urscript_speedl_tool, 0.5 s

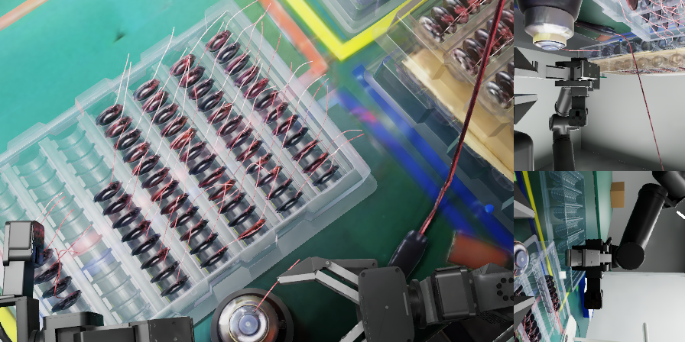R 30 762 45, -99 3 -12, -12 -1 99, 75. L -78 736 33, 99 0 12, 0 -100 0, 17. Camera 884, 0 97 26, 100 0 0

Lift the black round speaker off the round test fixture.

speedl(in_tool([0.000, 0.002, 0.018, 0.00, 0.00, 0.00]), a=5) # right
rq_move(182) # right
speedl(in_tool([0.000, 0.000, 0.000, 0.00, 0.00, 0.00]), a=5) # left
rq_move(217) # left
